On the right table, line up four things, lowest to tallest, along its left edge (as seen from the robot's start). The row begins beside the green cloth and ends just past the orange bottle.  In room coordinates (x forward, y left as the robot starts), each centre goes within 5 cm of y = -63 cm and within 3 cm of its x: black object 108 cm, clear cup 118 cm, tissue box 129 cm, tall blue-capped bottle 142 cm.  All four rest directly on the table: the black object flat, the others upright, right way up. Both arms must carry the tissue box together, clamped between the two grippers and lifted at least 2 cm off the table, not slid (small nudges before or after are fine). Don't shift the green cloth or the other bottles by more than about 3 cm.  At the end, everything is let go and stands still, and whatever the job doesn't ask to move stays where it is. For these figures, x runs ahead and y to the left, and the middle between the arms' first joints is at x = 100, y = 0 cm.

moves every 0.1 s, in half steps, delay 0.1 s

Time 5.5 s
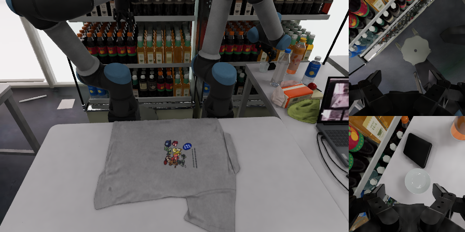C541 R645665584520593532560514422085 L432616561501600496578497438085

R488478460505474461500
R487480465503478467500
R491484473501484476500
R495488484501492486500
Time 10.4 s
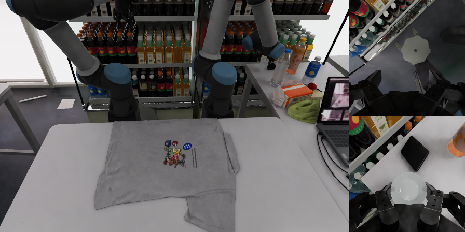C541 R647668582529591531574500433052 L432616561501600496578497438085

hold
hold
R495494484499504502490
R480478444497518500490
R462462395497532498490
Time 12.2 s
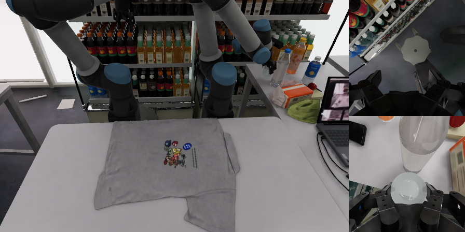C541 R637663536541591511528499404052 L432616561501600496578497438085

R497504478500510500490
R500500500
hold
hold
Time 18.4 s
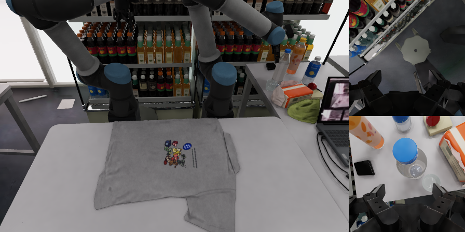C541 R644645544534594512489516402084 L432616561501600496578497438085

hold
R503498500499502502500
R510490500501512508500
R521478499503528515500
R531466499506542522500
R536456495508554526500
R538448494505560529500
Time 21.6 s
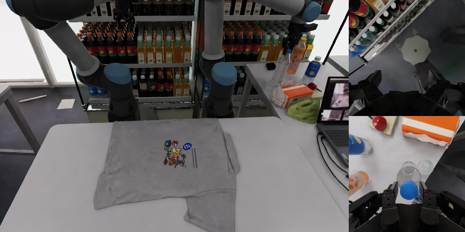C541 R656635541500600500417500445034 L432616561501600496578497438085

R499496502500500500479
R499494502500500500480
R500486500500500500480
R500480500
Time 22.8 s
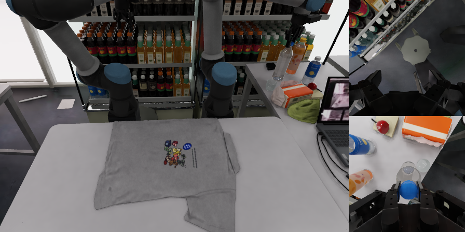C541 R656623541499600500417500445028 L432616561501600496578497438085

hold
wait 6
R499498524
R496498583
R485502663
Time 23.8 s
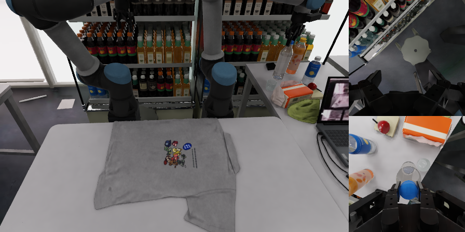C541 R656623546500600500417500445028 L432616561501600496578497438085

R465508725
R437516747
R420520724
R433518655
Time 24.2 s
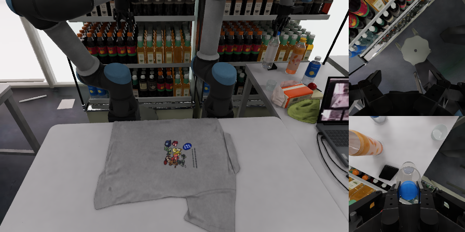C541 R646624587500600500417500445028 L432616561501600496578497438085

R464510576
R492504519
hold
hold
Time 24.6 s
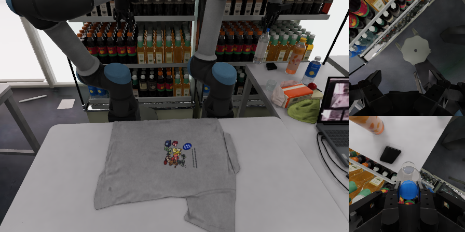C541 R642625596500600500417500445028 L432616561501600496578497438085

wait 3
R499512502
R499522502
R500530500
R500532500
R498526499
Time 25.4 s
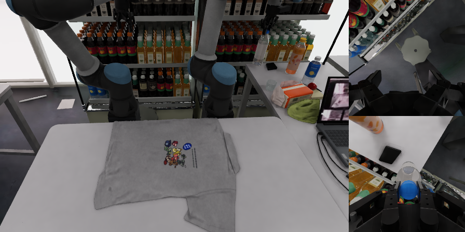C541 R642629596500600500417500445028 L432616561501600496578497438085

R498520499
R498516499
R498516499
R498512499
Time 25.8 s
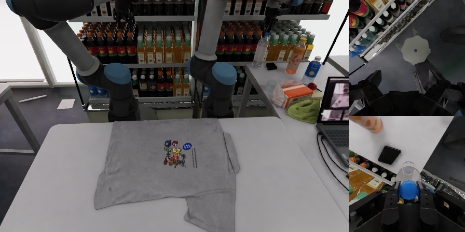C541 R642632596500600500417500445028 L432616561501600496578497438085

R498506499
R498504499500500500532
R498504499500500500532
R500502500500500500532
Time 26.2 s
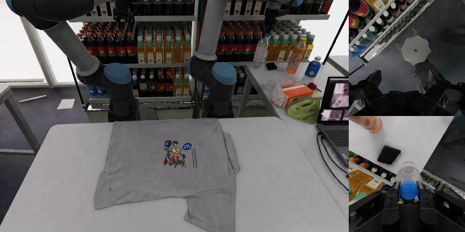C541 R642633596500600500417500445032 L432616561501600496578497438085

R500500500500500500523
R500500500500500500511
hold
hold
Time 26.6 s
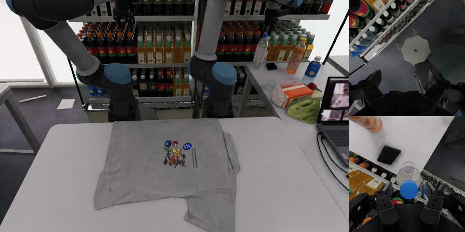C541 R642633596500600500417500445060 L432616561501600496578497438085

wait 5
R498490499
R498480499
R500472500
R502470501
R502468501
R500468500
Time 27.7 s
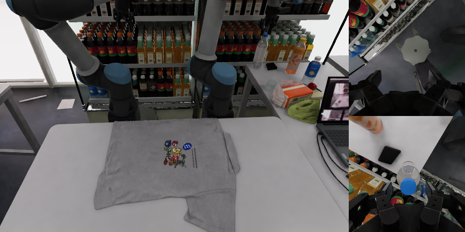C541 R642629596500600500417500445060 L432616561501600496578497438085

R500466500500500500507
R500468500500500500507
R500466500500500500516
R500468500500500500509
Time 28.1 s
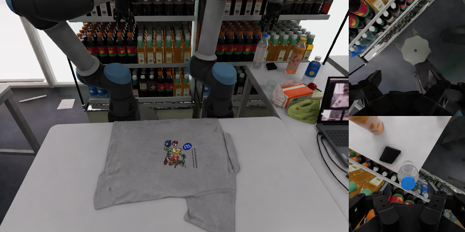C541 R642624596499600500417499445067 L432616561501600496578497438085

R502466501501500498517
R502468501501500498509
R500476500501500498509
R500486500
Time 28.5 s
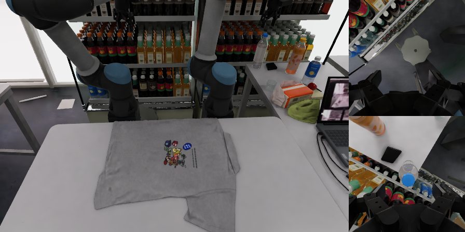C541 R642619596500600500417500445084 L432616561501600496578497438085

R500494500
R500496500
R500496500
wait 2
R512504491499506502500
R546522467499526504500
R592550427497554510500
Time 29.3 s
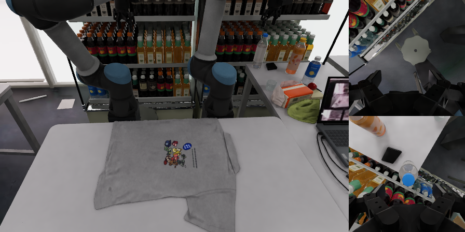C541 R643619595499600500415500447084 L432616561501600496578497438085

R633576383498582516500
R656598340496602522500
R659610304496616525500
R648618276495626526500
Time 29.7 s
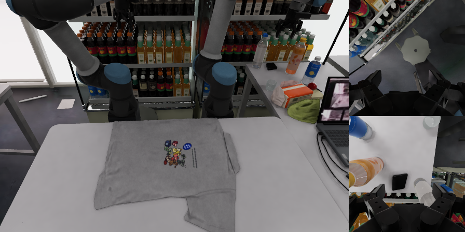C541 R666632573490599501401490496084 L432616561501600496578497438085

R625618260496628528500
R599614258496626528500
R568604272496614528500
R541588299498598526500
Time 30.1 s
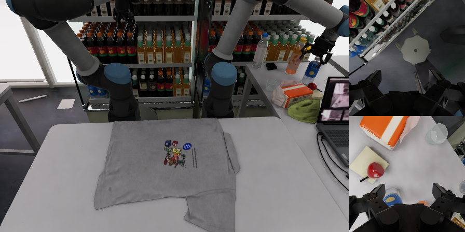C541 R688652531478597512430475567084 L432616561501600496578497438085

R522570345500576520500
R508546402500548513500
R502524458499522507500
R497508490
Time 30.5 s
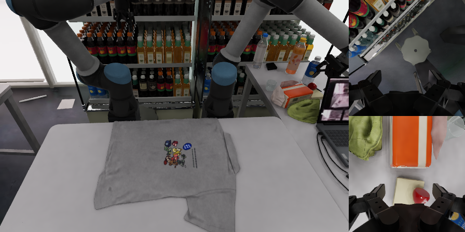C541 R693663504474594522469470590084 L432616561501600496578497438085

R497504500
R498504499
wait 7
L504500501
L521498506499504502500
L545498510499508502500
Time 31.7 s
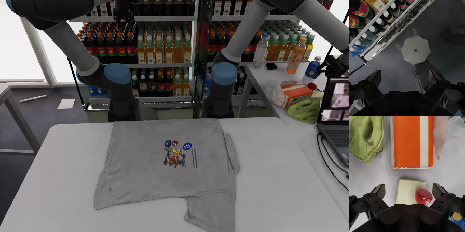C541 R693663504474594522470470590084 L432616561501600496578497438085

L570496514498514503500
L593496514498518506500
L615494511498522509500
L639494504498524509500
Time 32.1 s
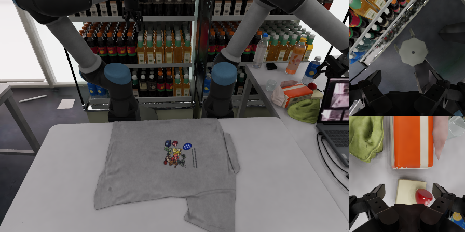C541 R693663504474594522470470590084 L446615564498600495572498431085

L657494490498526509500
L671494475500528510500
L681496456501532511500
L686496436503534510500
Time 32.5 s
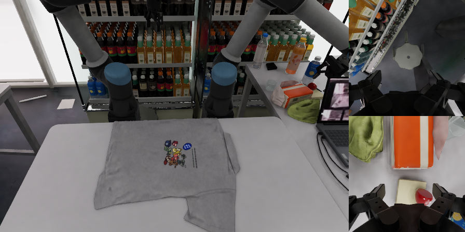C541 R693663504474594522470470590084 L474614561492600496560501420085

L689498413504534511500
L684498392505534509500
L676500371507534511500
L661502354508534509500
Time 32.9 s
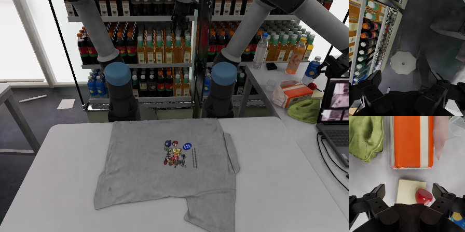C541 R693663504474594522470470590084 L508614545485599501541507409085

L645502339509534507500
L625504332511532506500
L605504328509530505500
L583506334509528505500
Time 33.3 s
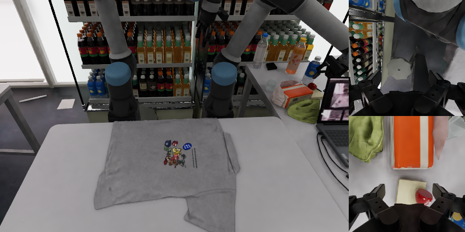C541 R693663504474594522470470590084 L536614512482598511519515403085

L564506345509524502500
L547504362509522502500
L534504385507516501500
L522502413504514501500
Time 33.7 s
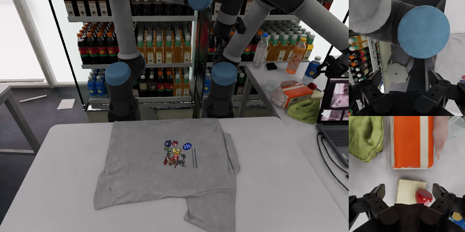C541 R693663504474594522470470590084 L545615489483597518506519402085

L510502447503508500500
L504502478
L502502494
hold
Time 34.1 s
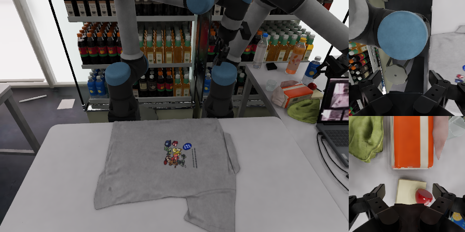C541 R693663504474594522470470590084 L547615480484597520501520402085

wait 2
L510502500503498500500
L537508501507498498500
L580518501512496497500
L623532504519494495500
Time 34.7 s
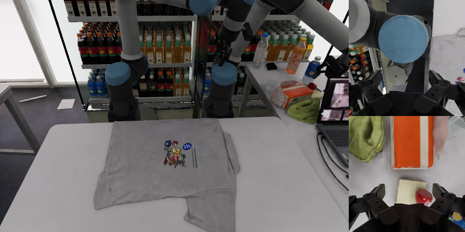C541 R693663504474594522470470590084 L551616480484596523502523403085

L656548507526490492500
L679566510531490489500
L694586514534490489500
L699606517535490487500
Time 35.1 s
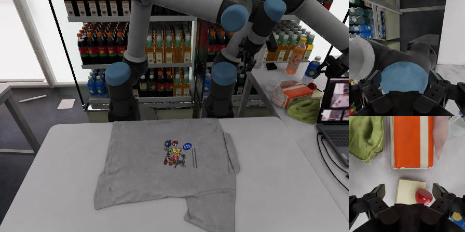C541 R693663504474594522470470590084 L583627481488591540509541409085

L692622523534490486500
L678634524534492486500
L659638527530494488500
L636634527527494488500
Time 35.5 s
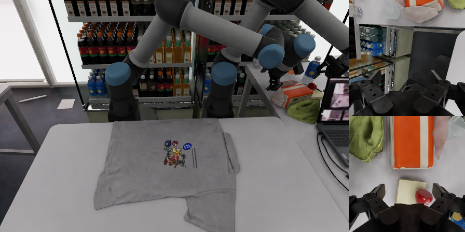C541 R693663504474594522470470590084 L613647485492583556517556419085

L608618528521494489500
L577594522517496491500
L546560516512498494500
L519528508507500498500
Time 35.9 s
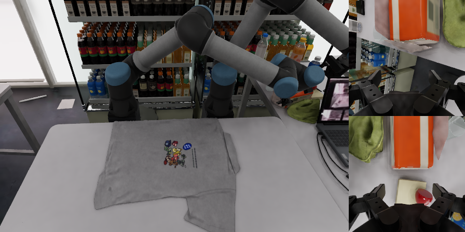C541 R693663504474594522470470590084 L631667489496575566523565428085

L505508504
hold
hold
hold
R496510505500500500460 L503506502500500500460
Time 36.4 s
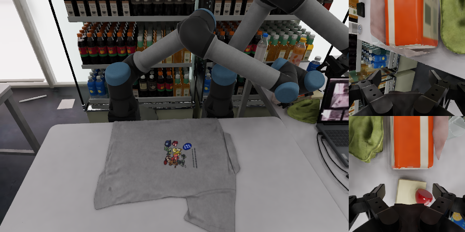C541 R693663504474594522470470590084 L633669489496573568524567429085

R492520507500500500460 L505510504500498500460
R492520507498500499460 L505510504500498500460
R494516505500498497471 L505510504500498500472
R494516508501498498485 L505510504499500502486
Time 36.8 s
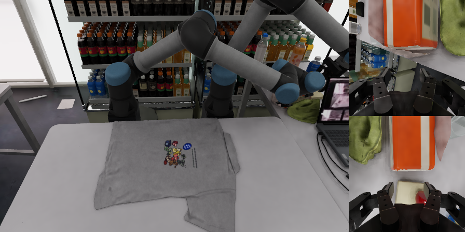C541 R691666505474594522470470591048 L633671490496573568524567429049

R494516508 L505510504
R494516508 L505508504
R495514506 L505508504
R497514508 L506508502
